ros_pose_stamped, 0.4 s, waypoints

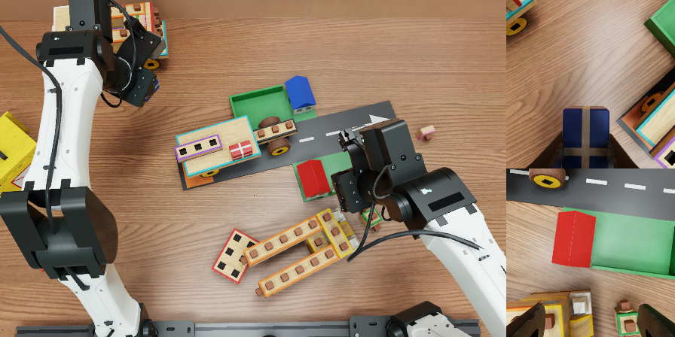R 268 -147 170, 39 16 -91, 35 -94 -1, 61. L 456 235 185, 32 -21 -92, -51 -86 2, 25. Camera 31 40 899, 34 -1 -94, -2 -100 0
right_pose: {position: {x: 0.2682, y: -0.1467, z: 0.1699}, orientation: {x: -0.960, y: -0.175, z: -0.213, w: 0.043}}
right_gripper: {position: 0.0611}
left_pose: {position: {x: 0.4563, y: 0.2349, z: 0.1847}, orientation: {x: 0.946, y: -0.257, z: 0.187, w: 0.062}}
left_gripper: {position: 0.0247}

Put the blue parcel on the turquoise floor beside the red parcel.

right_pose: {position: {x: 0.2682, y: -0.1467, z: 0.1701}, orientation: {x: -0.960, y: -0.174, z: -0.213, w: 0.043}}
right_gripper: {position: 0.0616}
left_pose: {position: {x: 0.4278, y: 0.1043, z: 0.1604}, orientation: {x: 0.813, y: -0.526, z: 0.207, w: 0.139}}
left_gripper: {position: 0.0000}
